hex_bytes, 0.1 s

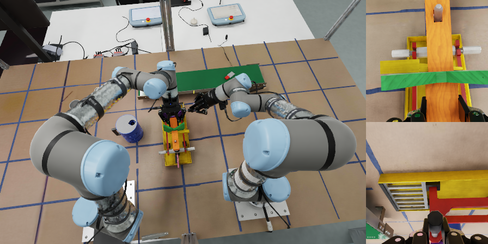R 32 893 491, -72 69 -8, 10 0 -99, 18. L -65 871 387, 6 86 -50, -99 0 -11, 39. Camera 1019, -2 91 42, 100 2 0

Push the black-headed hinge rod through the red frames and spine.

7EC800814800800800FEE7FF8067FF800800800FFF
